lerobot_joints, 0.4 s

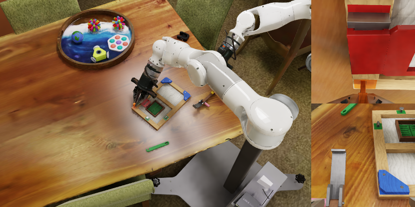R joints -11 -25 -18 -100 53 -6 46, 356 -38 122, -2 85 -53, 100 3 0, 63. L joints 5 -104 90 -28 -56 33 -74, 527 269 43, -3 68 -73, -100 -4 0, 6. Camera -33 693 1204, 36 -36 -86, -71 -70 0
{"right_j1.pos": -11.2, "right_j2.pos": -25.4, "right_j3.pos": -17.5, "right_j4.pos": -100.3, "right_j5.pos": 53.2, "right_j6.pos": -5.5, "right_j7.pos": 45.8, "right_grip.pos": 78, "left_j1.pos": 4.9, "left_j2.pos": -103.6, "left_j3.pos": 90.5, "left_j4.pos": -27.8, "left_j5.pos": -55.6, "left_j6.pos": 32.6, "left_j7.pos": -74.3, "left_grip.pos": 8}

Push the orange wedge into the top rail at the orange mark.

{"right_j1.pos": -11.2, "right_j2.pos": -25.4, "right_j3.pos": -17.5, "right_j4.pos": -100.3, "right_j5.pos": 53.2, "right_j6.pos": -5.5, "right_j7.pos": 45.8, "right_grip.pos": 78, "left_j1.pos": 6.2, "left_j2.pos": -103.6, "left_j3.pos": 90.8, "left_j4.pos": -26.3, "left_j5.pos": -55.3, "left_j6.pos": 32.3, "left_j7.pos": -74.5, "left_grip.pos": 0}
